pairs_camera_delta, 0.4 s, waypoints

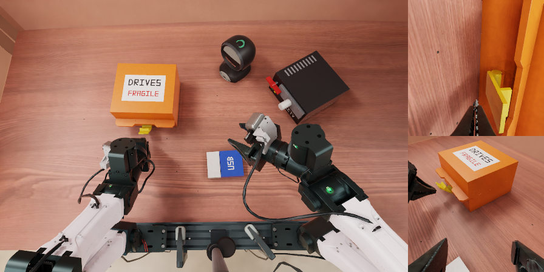R 85 -3 608, -74 -39 55, 59 -77 25, 50. L -191 16 767, 1 -52 86, 2 -86 -52, 4. Camera 787, -2 -31 -95

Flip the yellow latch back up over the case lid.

R: position x=+0 y=+0 z=+0 rotation rx=-0.1 ry=+0.1 rz=+0.1 grip=+1 | L: position x=+1 y=-32 z=-15 rotation rx=+0.4 ry=+0.4 rz=+1.3 grip=-1
